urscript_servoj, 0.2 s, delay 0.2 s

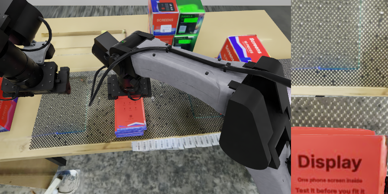R joints 46 135 119 -62 10 41, 372 37 71, 26 3 -96, 6 -100 -2, 82. L joints -15 89 80 -67 -5 -19, 316 239 178, 25 2 -97, 6 -100 0, 93. Camera 52 5 555, 54 -3 -84, -3 -100 2
servoj([0.8044, 2.3520, 2.0741, -1.0742, 0.1709, 0.7172]) # right
rq_move(33) # right
servoj([-0.2647, 1.5540, 1.3892, -1.1658, -0.0824, -0.3263]) # left
rq_move(2) # left

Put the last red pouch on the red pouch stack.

servoj([0.8084, 2.3970, 2.1350, -1.0943, 0.1757, 0.7389]) # right
rq_move(48) # right
rq_move(0) # left
